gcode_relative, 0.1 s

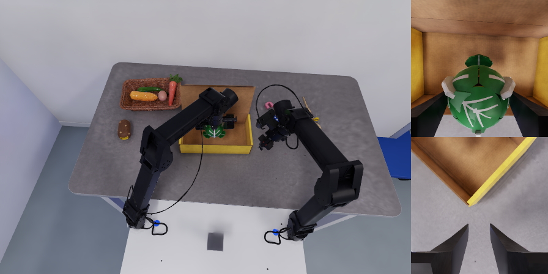R 320 -178 119, 12 28 -95, 72 -68 -11, 29. L 371 30 130, 23 -1 -97, 10 -99 3, 79. Camera -160 45 957, 50 2 -86, 7 -100 2

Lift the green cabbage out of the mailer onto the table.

T1 G91 G1 X-3.8 Y2.5 Z0.4 A0.4 B-0.1 C2.6 S30.4
T2 G91 G1 X-11.4 Y6.8 Z5.4 A0.4 B0.7 C-0.7 S68.4
